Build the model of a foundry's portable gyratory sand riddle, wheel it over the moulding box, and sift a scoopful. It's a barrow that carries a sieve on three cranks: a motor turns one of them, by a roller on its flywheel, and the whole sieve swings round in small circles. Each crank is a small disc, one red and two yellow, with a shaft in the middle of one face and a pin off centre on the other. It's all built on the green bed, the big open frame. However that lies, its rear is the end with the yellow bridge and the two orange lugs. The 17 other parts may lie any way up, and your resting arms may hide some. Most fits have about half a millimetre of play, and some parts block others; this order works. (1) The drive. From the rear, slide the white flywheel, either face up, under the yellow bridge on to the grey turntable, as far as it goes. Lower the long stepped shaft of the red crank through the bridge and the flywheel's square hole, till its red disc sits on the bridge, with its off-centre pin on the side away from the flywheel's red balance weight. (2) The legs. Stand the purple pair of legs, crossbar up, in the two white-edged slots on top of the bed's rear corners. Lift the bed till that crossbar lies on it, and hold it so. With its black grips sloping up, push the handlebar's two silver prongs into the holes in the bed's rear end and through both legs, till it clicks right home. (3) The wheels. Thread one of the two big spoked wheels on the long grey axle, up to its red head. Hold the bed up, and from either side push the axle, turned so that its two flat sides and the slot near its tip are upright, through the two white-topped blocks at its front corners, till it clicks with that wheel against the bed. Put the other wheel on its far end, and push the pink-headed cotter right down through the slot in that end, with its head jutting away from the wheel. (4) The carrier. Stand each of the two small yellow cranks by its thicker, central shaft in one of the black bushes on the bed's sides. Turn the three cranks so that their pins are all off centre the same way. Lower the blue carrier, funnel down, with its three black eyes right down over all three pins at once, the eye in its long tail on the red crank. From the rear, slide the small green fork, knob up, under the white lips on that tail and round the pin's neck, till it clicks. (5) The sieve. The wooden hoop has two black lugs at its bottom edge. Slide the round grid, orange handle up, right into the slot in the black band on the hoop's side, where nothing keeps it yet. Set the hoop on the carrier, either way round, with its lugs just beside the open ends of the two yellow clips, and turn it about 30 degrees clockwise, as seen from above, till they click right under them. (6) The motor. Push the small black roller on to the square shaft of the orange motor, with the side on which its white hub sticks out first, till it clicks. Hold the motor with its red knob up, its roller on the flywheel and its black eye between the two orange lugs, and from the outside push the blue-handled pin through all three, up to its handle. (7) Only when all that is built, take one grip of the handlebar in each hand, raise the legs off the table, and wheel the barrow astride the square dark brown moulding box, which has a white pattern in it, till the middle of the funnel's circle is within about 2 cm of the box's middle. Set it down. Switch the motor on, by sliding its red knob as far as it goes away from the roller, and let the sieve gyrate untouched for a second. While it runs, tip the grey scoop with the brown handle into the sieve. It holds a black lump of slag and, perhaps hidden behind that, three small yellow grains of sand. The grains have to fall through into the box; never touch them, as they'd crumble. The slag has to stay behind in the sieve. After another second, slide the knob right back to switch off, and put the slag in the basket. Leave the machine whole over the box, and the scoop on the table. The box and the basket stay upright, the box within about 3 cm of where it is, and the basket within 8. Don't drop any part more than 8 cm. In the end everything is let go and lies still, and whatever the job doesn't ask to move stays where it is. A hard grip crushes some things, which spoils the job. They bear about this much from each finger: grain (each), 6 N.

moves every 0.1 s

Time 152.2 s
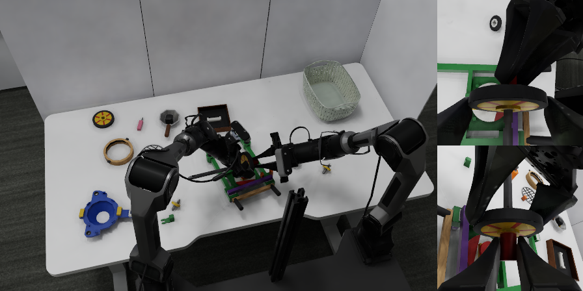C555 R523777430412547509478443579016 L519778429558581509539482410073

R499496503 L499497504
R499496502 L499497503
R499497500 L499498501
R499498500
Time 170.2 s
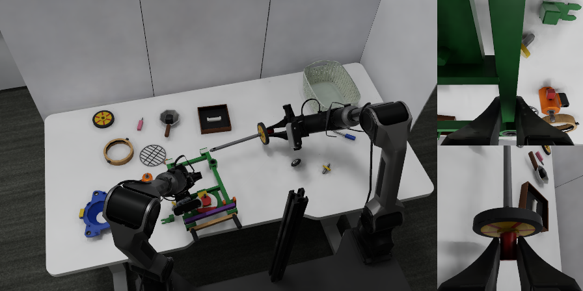C555 R539788467419554521472431567016 L467792420487588545406503466012

L502501501
L502501501
L502501500
hold
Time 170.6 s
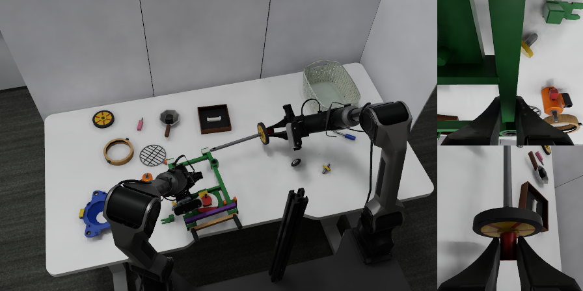C555 R539788467419554521472431567016 L467792421488588545406503467012

L502501500
L502501501
hold
hold
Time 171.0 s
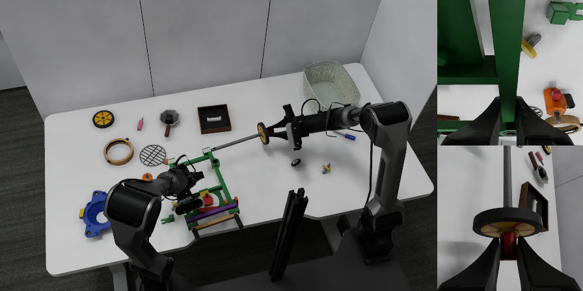C555 R539788467419554521472431567016 L468792421488588545406504467012

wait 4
L501500500
L502500500
L504499501
L506499502
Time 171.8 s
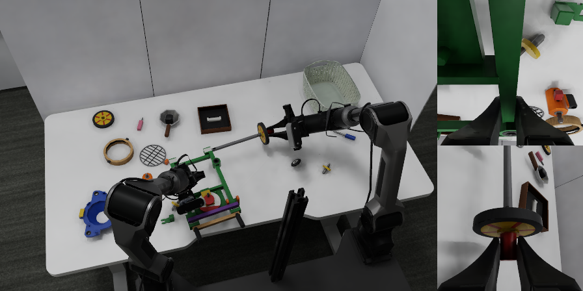C555 R539788467419554521472431567016 L469792421488588545406504467012

L504500501
L502500500
hold
hold
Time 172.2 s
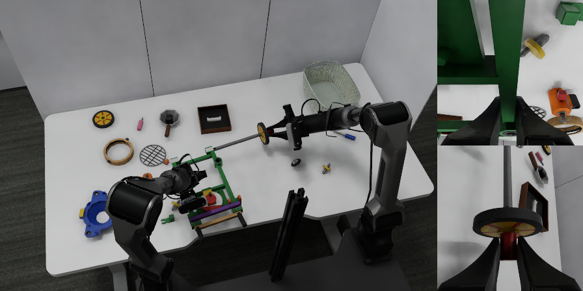C555 R539788467418554521472431567016 L470792422488588545406504467012

hold
R498500499 L502500501
R495500498 L505500502
R493500498 L507500503500500499490
R494500498 L505500502
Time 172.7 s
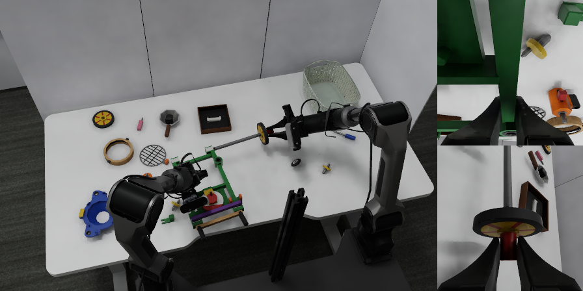C555 R538788467419554522472432567016 L471792422487589544406503465012

R492499496 L508499503
R490499495 L511498504
R490499495 L512498504
R490498496 L512499504
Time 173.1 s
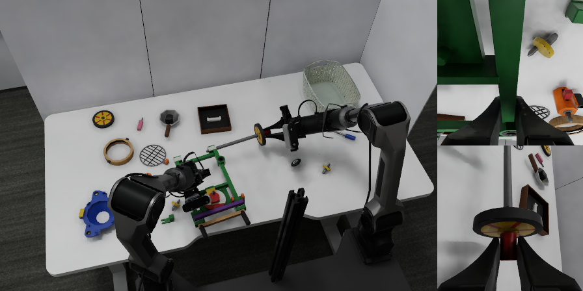C555 R536788466418554521473432568017 L473792423487589545406504466012

R491499496 L511499503
R491499496 L510499503
R491499496 L510499503
R491499496 L510499503
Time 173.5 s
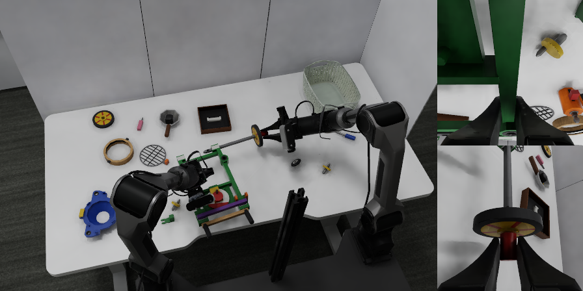C555 R533788465419554521473432568017 L475792424487589545406504466012

R491499497 L510499503
R490498497 L510499503
R490498496 L510499504
R491498496501500499490 L510499503
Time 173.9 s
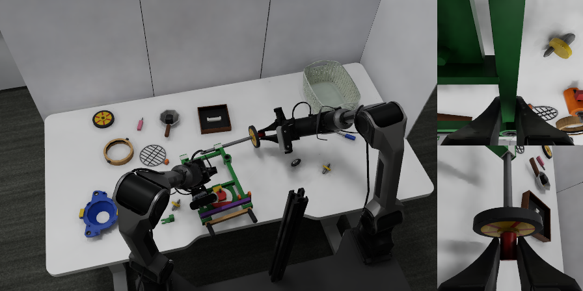C555 R531789464419554522473432568017 L478792425487589545406503466012

R490497496 L510498504
R490497496 L511498504
R491497497 L510498503
R493497497 L508498502
